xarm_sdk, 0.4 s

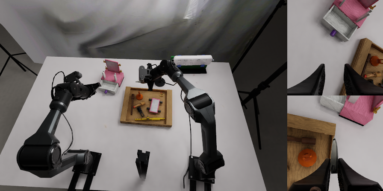R 447 26 139, 16 55 -82, 97 6 23, 10. L 308 283 217, 51 -11 -85, 36 -87 33, 25. Camera -119 -6 930, 51 2 -86, 5 -100 0
right.set_servo_cartesian([447.0, 26.0, 139.4, 164.3, -31.5, 102.0])
right.set_gripper_position(82)
left.set_servo_cartesian([308.0, 283.3, 217.0, 158.9, -23.8, 31.2])
left.set_gripper_position(213)

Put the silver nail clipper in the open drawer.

right.set_servo_cartesian([465.7, 72.9, 177.3, 151.9, -30.8, 109.7])
right.set_gripper_position(0)
left.set_servo_cartesian([326.9, 260.9, 217.3, 153.6, -15.6, 38.1])
left.set_gripper_position(203)
